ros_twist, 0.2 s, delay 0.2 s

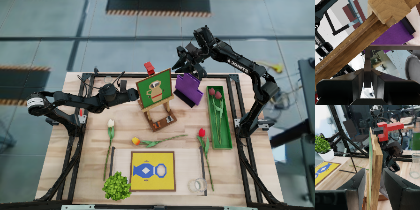R 201 -68 321, -49 86 -17, 87 45 -21, 23. L 154 79 198, 36 -93 -7, 42 23 -88, 10. Camera -311 7 1040, 42 1 -91, 1 -100 0

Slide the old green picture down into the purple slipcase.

right_twist: {linear: {x: -0.027, y: 0.044, z: -0.003}, angular: {x: -0.01, y: 0.02, z: 0.00}}
right_gripper: {position: 0.024}
left_twist: {linear: {x: 0.000, y: 0.000, z: 0.000}, angular: {x: 0.00, y: 0.00, z: 0.00}}
left_gripper: {position: 0.000}
